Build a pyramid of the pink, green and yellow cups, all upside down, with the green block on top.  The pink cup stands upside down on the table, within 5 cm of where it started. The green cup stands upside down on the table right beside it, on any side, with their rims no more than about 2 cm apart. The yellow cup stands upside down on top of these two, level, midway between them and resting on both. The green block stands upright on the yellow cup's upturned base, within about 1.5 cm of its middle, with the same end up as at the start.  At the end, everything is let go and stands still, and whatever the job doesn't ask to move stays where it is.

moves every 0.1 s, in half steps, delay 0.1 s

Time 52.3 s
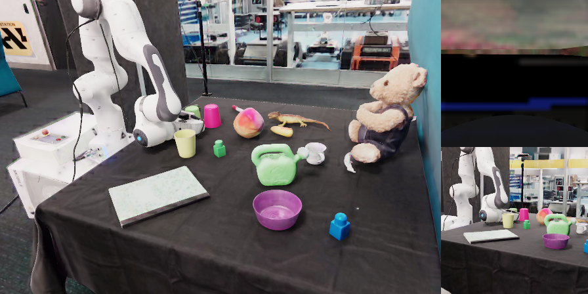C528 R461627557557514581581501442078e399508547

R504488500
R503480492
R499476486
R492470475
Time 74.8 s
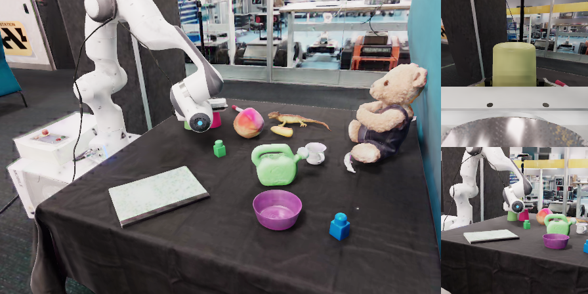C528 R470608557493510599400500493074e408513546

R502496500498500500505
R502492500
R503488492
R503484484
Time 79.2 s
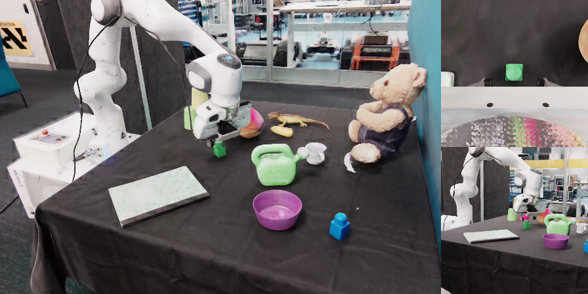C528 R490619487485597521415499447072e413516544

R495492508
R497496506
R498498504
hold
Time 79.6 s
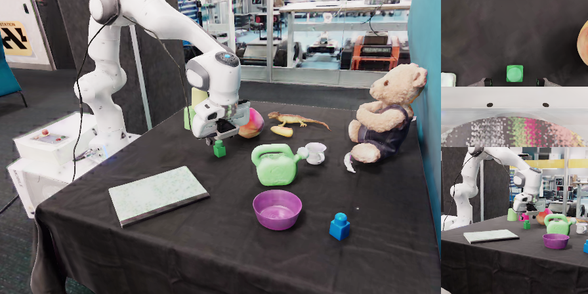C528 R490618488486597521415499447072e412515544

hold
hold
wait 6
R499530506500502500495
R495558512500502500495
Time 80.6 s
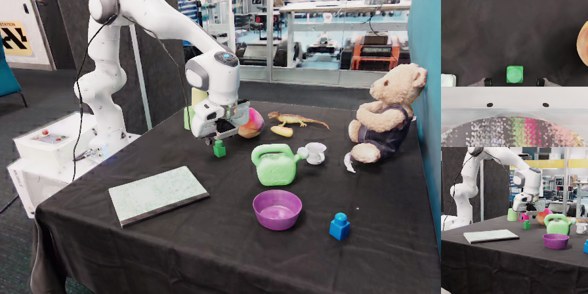C528 R489618488487597522415500448069e412515545

R493570515502502500492
R492570517502500500492
R497556514500498500492
R499540510500496500494
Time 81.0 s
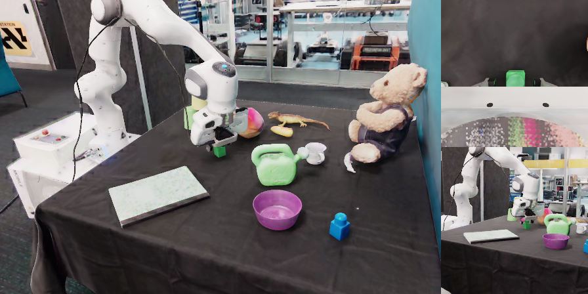C528 R488627490487597522414500450058e414516544

R501524506
R504514504
R504508502
R506506503
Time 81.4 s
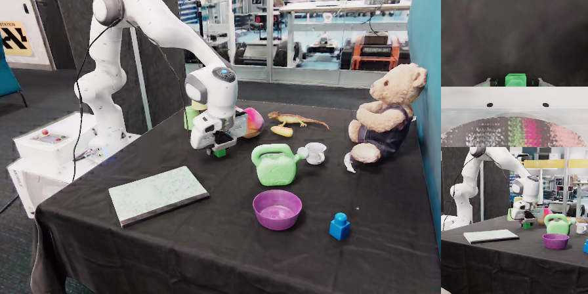C528 R488629491487597522414499449055e415517544

R504506500502496500495
R502506498502498500495
R502504496502498500492
R502502496500498500492
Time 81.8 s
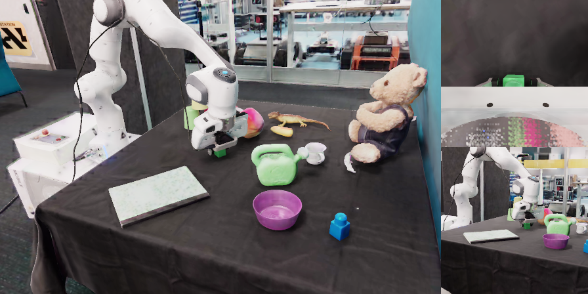C528 R488630492486597522414500449048e415517544

R503500494500500500492
R502498496500500500492
R502498496500500500492
R502498498500500500492
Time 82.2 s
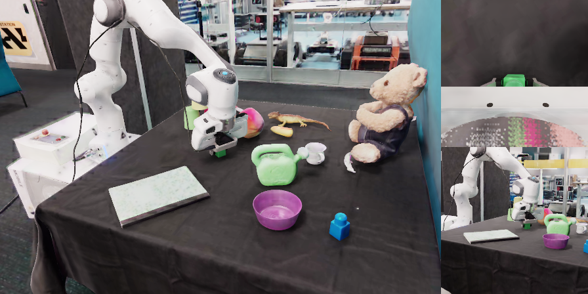C528 R488630491487597522414500448036e415517544

R502498498500500500492
R500500500500500500492
R500500500500500500492
R500500502500500500495
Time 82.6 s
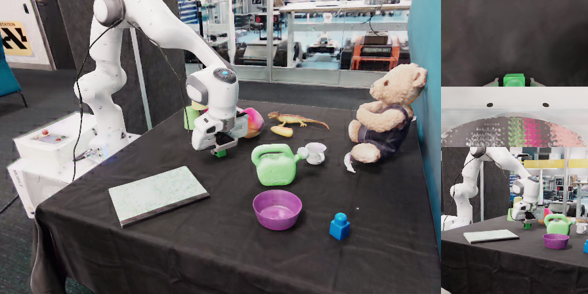C528 R488630491487597522414500448031e415517544

R500500502500500500495
R498470502500500500506
R498440500
R498396502
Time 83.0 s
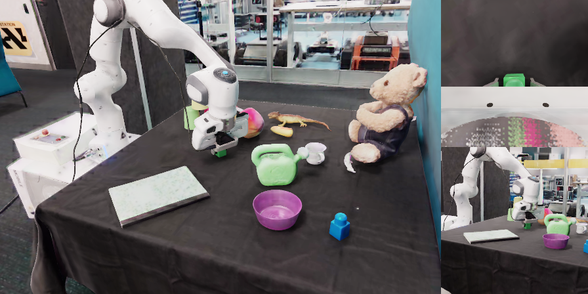C528 R489629491487597522414501448031e414516544

R492360503
R486382503
R482420502
R480462504499504506500
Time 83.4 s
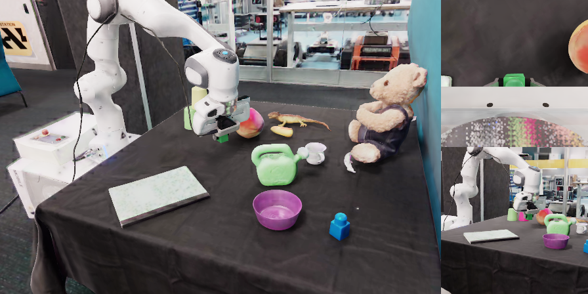C528 R491613491490597523415504447031e410513545

R480488504499504508500
R482498502497504510500
R482498502497504508500
R486496503497504506500
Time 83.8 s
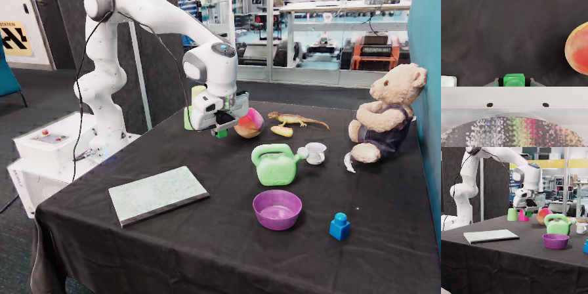C528 R489612491488597523415502447031e408512546

R490496503
R494496505
R495496506
R497496506
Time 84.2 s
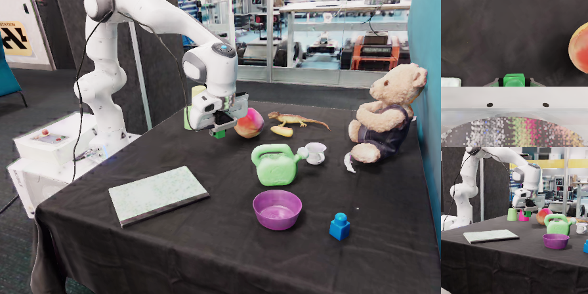C528 R489612491487597522414500449031e408512546

R498496504
R498496502
hold
hold
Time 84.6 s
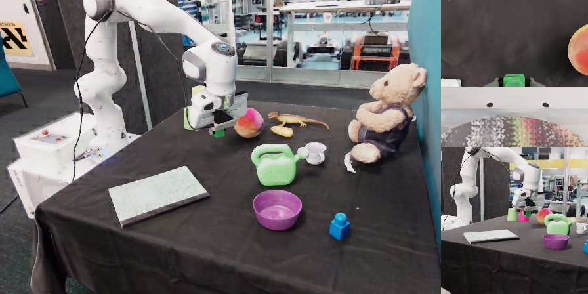C528 R488611491487597522414500449031e408512546

hold
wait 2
R493476536
R486450571
R477426606
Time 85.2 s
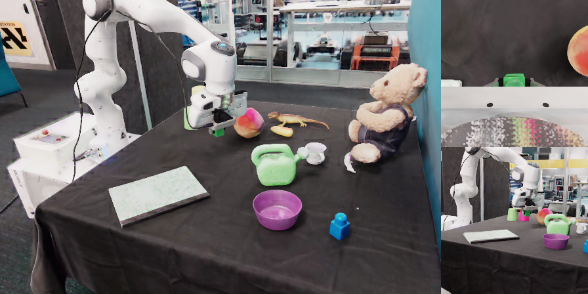C528 R488610494487597522414500449031e404510548

R469410628
R462406635500496500500
R456410635500494498500
R457426621
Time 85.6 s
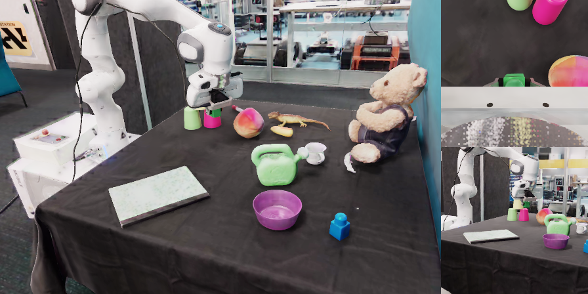C528 R485597512486597522415500447031e392505554

R459440605500496498500
R462450593500496500500
R472468564
R477470562
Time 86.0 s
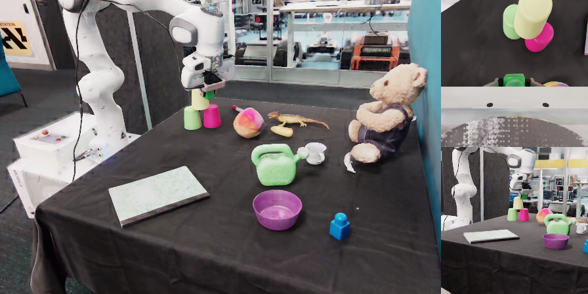C528 R480588527486597522417500445031e380502558

R476470568
R475466580
R480470567
R478478572
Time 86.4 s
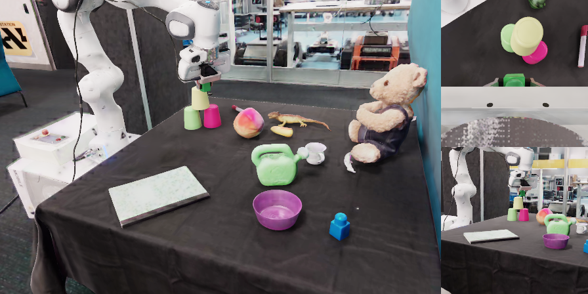C528 R477584537486597521417500444031e373502560

R473486576
R470490586
R478492570
R480496567
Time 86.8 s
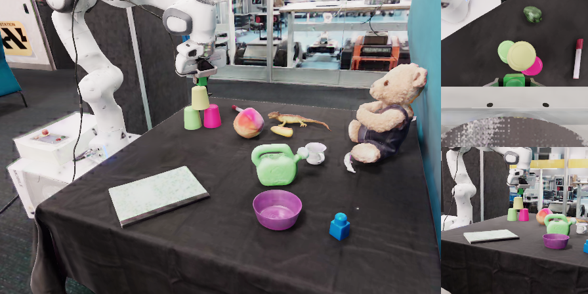C528 R473583548485597520417498444031e367502562

R483500559
R485504557
R492502547
R499508532
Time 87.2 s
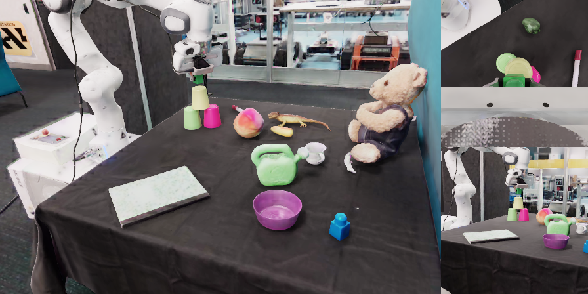C528 R470583555484597519417497444031e363502563

R504512520504502496500
R509518513505502494500
R511520511505502494500
R513514511505502494500
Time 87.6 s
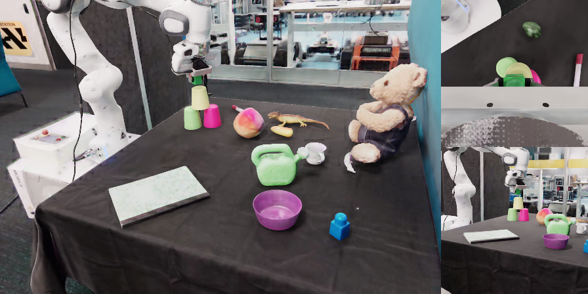C528 R468585556484597519417497444031e362503563

R513514511505502494500
R515514509505502494500
R515516509504500496500
R515518509504500496500
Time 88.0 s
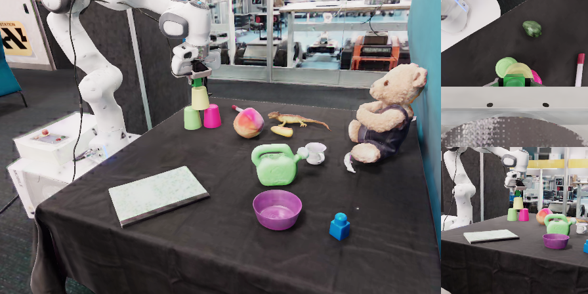C528 R468587556484597519417497444031e362503563

R517514510504500496500
R519510510505500494500
R519508510505500494500
R519506510504500496500
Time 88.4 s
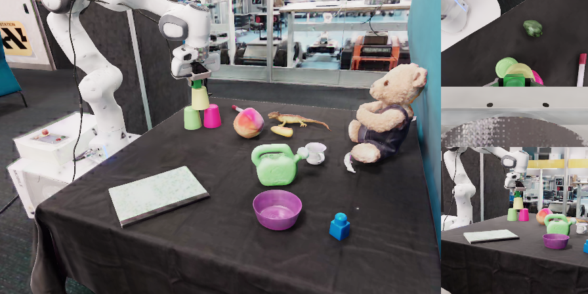C528 R468589556484597519417497444031e362502563

R519504510504500496500
R519504510504500496500
R515504507
R512504503
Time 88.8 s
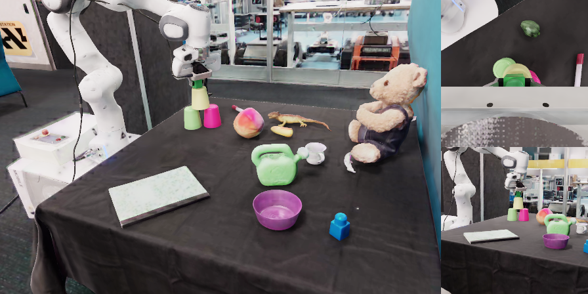C528 R469589557486597521417499445031e362502563

R508504499
R506504497
R504504496
R504504496
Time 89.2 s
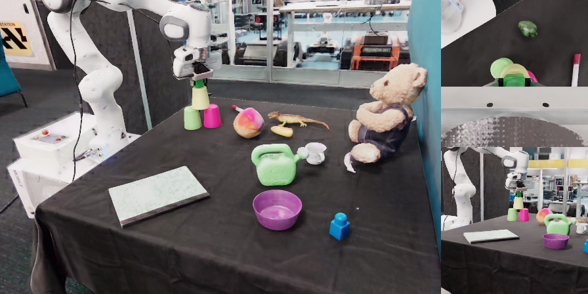C528 R470589558486597521417500444031e363502563

R502504496
R500504498
R498504498
R498504498
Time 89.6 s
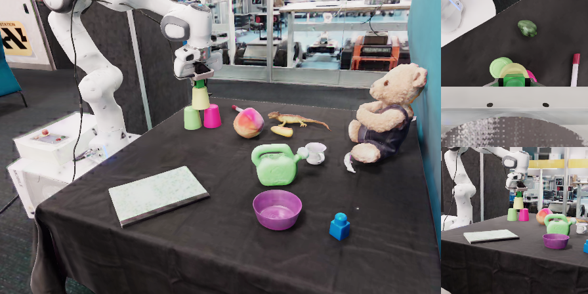C528 R470589557486597521417500444031e364502563

R498504498
R498502498
R498502498
R498502498
R498502498
hold
R498500498500500500540
R498498498500500500540
R498496498500500500535
R496492500500500500515
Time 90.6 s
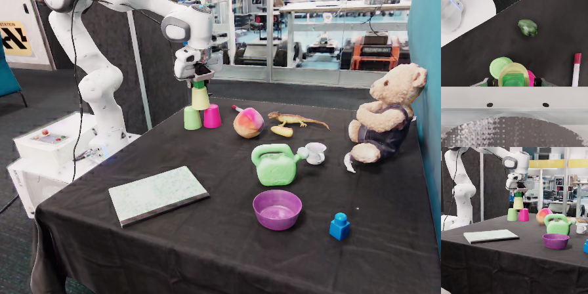C528 R471590557485597521417500444074e364502563

R501464494500500500505
R505438488
R507396485
R508364481
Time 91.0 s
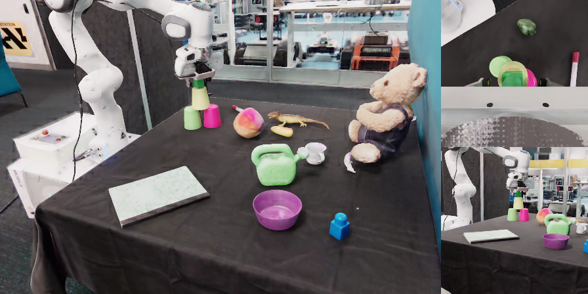C528 R472585556486597522417500445079e364502563

R504344480
R500336480
R493378483
R489422487
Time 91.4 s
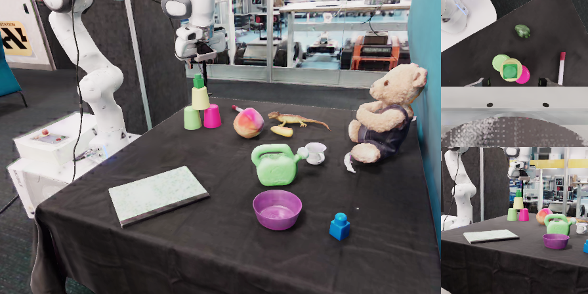C528 R475565554487596523417502444079e364502564

R485460491
R483480492
R484486495
R490488497
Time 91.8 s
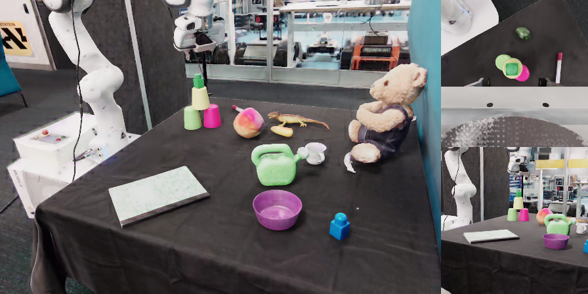C528 R474562553485596522418500443079e364502564

R492490501
R496494504
R498498504
hold
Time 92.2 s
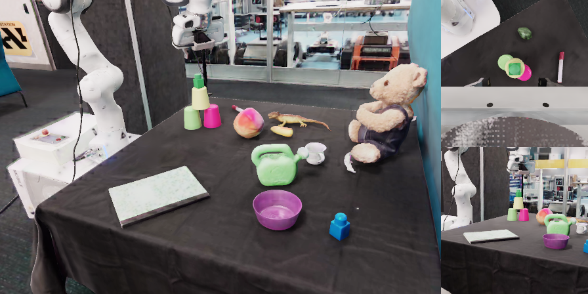C528 R473560553485597521417500444079e363502563

hold
hold
hold
hold
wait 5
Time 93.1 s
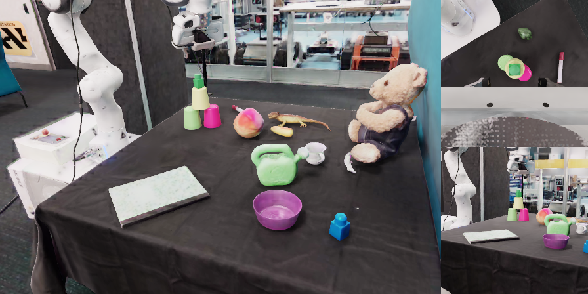C528 R473560553485597521417499444079e363502563

hold
hold
hold
hold
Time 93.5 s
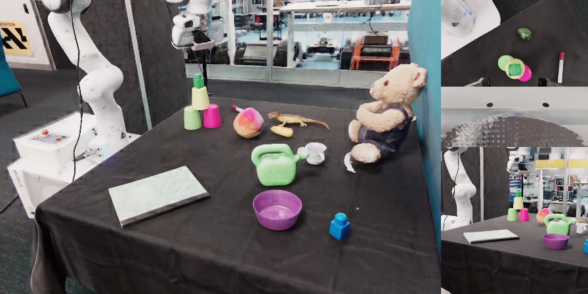C528 R473561553485596522417499444079e363502563

hold
hold
hold
hold
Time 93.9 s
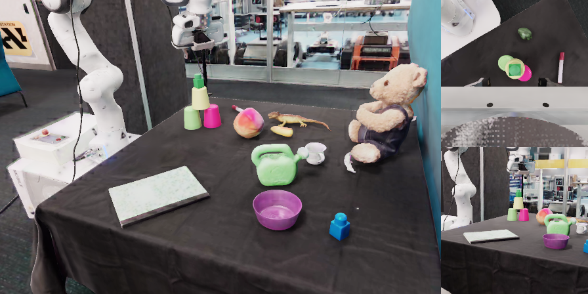C528 R473561553485596522417499444079e363502563

hold
hold
hold
hold
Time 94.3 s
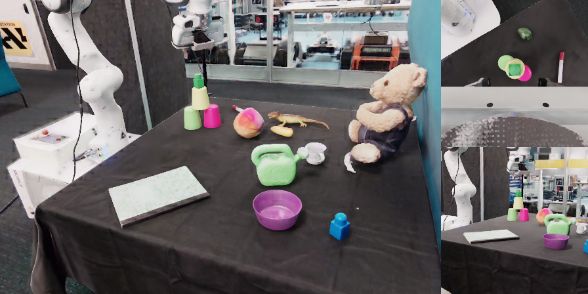C528 R473561553485597521417500444079e363502563

done
